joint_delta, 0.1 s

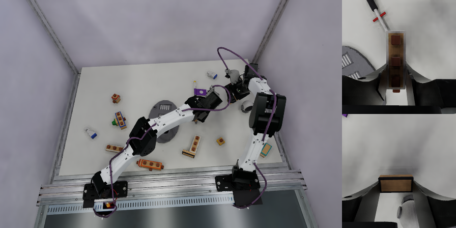R joints -13 116 86 -37 -18 -38, 445 -372 47, 43 23 -87, 48 -88 1, 63. L joints -60 144 134 -50 -25 -14, 343 -157 69, 59 -19 -78, -55 -80 -23, 31. Camera -179 4 974, 50 -2 -86, -6 -100 -1

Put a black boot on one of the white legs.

R524440522488548474459 L548386343561551459469
